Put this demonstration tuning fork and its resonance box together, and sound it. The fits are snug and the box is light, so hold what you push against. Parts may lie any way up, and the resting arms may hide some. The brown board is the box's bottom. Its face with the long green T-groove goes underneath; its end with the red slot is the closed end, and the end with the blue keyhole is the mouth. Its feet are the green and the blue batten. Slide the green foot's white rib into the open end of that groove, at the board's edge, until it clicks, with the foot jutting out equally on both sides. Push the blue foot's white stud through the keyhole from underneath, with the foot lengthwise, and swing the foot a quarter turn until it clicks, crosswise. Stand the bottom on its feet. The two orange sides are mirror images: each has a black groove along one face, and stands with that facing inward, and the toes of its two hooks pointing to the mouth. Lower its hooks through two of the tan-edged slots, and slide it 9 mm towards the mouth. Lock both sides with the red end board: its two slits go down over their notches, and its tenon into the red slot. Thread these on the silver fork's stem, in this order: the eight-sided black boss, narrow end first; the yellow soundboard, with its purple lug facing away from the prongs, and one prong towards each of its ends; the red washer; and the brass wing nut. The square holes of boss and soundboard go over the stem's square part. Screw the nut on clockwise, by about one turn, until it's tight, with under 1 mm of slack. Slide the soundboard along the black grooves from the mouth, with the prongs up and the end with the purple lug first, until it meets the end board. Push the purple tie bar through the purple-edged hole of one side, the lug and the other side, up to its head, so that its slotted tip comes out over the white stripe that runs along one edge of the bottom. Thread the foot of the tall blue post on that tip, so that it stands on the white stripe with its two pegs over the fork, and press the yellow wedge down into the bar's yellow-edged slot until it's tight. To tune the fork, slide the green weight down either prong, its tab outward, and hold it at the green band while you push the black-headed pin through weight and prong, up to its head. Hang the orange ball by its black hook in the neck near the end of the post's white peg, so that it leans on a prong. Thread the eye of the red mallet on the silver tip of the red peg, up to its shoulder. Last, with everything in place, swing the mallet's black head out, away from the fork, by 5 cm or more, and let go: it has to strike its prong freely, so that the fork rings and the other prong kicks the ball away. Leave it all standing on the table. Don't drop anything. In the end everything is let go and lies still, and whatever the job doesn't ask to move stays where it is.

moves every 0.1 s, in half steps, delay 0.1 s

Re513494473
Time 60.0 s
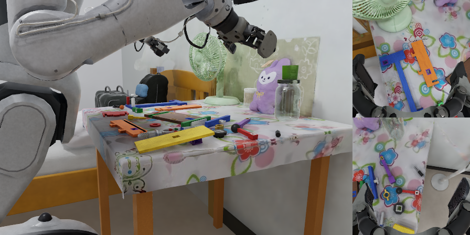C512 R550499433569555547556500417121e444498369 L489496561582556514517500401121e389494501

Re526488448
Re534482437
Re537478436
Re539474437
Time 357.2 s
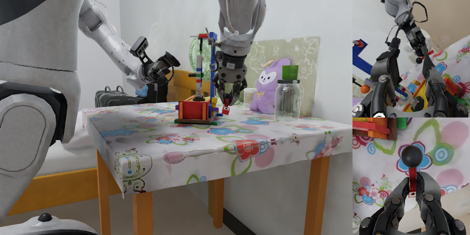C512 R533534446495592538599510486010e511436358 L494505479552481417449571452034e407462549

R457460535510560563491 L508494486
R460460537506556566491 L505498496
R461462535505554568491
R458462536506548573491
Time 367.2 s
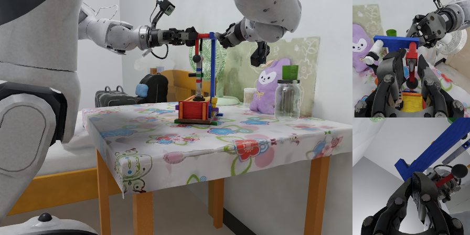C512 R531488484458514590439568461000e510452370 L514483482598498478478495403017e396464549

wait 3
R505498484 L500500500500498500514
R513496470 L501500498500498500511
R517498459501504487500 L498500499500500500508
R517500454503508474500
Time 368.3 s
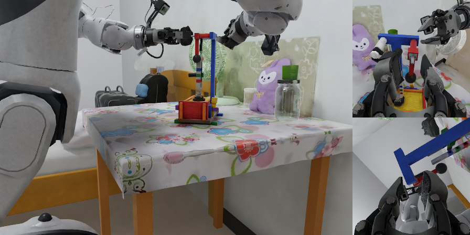C512 R534488471473520594467590471033e506448352 L509482485598497479479495402027e391461551

R489512438515520418500 L448506567
R482518448515520418500 L455504578
R475522463513518422500 L465506572503500502500
R471524474512518428500 L473504554
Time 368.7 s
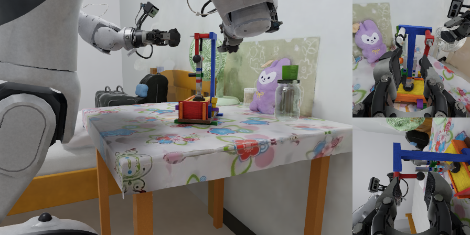C512 R533489461501517598524596483040e497446337 L499483497598497479479493402027e380452555

R469524486513516434500 L486504529e477484500
R464528495513514438500 L494504510e488500497
R459532506512516435500 L497504501
R452534519513516434500 L498504499
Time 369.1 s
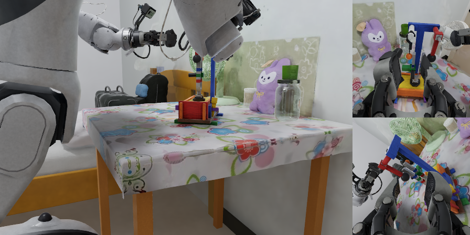C512 R529493459520502598568572485040e493450334 L496483503598498479479494402027e376447556

R443540531514516427500 L498504499
R439546538515516423500 L497504498
R438546543514514432500 L498502499
R444542544512512440500 L498502499
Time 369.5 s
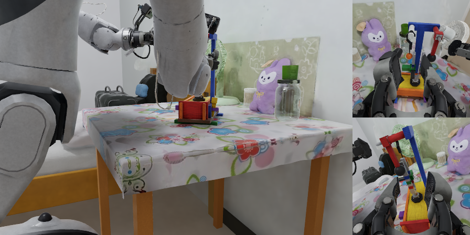C512 R519499464527479594594526479040e493462343 L496483503598498479479494402027e376448556

R462526545509508457500
R476514546505506471500
R493498540504502486500
R502492536
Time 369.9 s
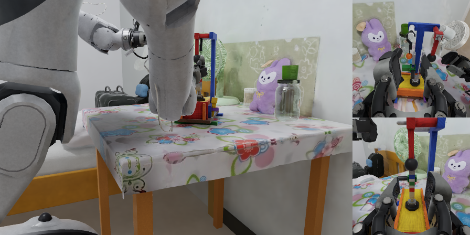C512 R512504472525466591596499473040e492473355 L496483503598498479479494402027e376448556

R507492520
R505494507
hold
hold
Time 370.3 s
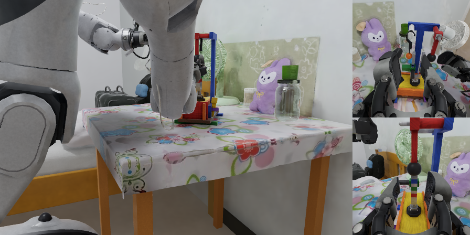C512 R512503476524465591597499474040e493474358 L496483503598498479479494402027e376448556

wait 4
R505496515
R509492528
R511486537503500499500
R510486538
R507490527
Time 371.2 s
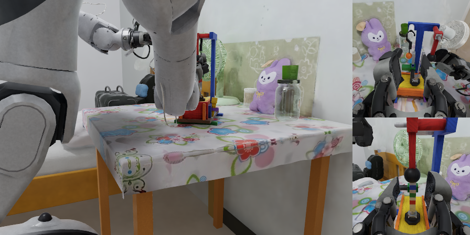C512 R514501481524465590596499474040e493475361 L496483503598498479479494402027e376448556

R503492515
R501498505502500501482
R501500503502500501482
R500500500500500500489
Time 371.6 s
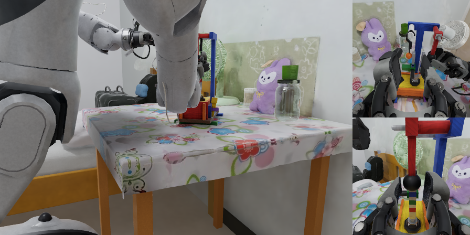C512 R515500484524465590596499474031e494475364 L496483503598498479479494402027e376448556

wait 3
R498500499500500500506
R497500494492500502500
R495502488481500505500
R496500475464500509500
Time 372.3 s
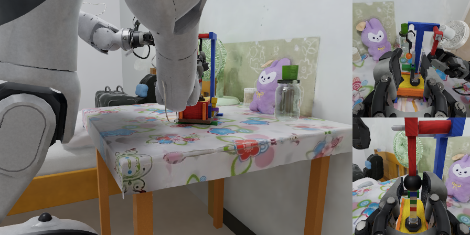C512 R515500484525469592596500474028e495473361 L496483503598498479479494402027e376448556

R492498465451500513500
R494492459448500514500
R494488459448500514500
R493482461445500515500
